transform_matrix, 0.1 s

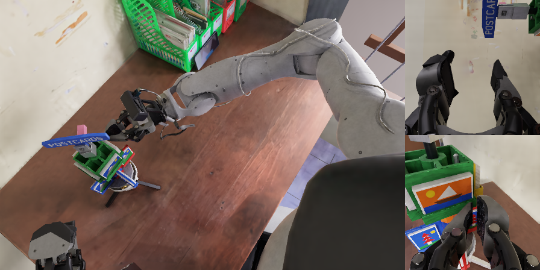R 528 -160 278, 65 76 0, 76 -65 0, 4. L 450 48 440, 50 -86 8, 6 -6 -100, 42. Camera 229 -14 903, 12 -34 -93, -94 -34 0
right matrix: 0.003 0.763 0.647 0.528 0.000 -0.647 0.763 -0.160 1.000 -0.002 -0.001 0.278; gripper: 0.004
left matrix: -0.864 0.058 0.501 0.450 -0.504 -0.060 -0.862 0.048 -0.020 -0.997 0.081 0.440; gripper: 0.042

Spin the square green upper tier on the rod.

right matrix: 0.003 0.810 0.586 0.540 -0.001 -0.586 0.810 -0.154 1.000 -0.002 -0.001 0.278
left matrix: -0.864 0.058 0.499 0.450 -0.502 -0.060 -0.863 0.047 -0.020 -0.997 0.081 0.440
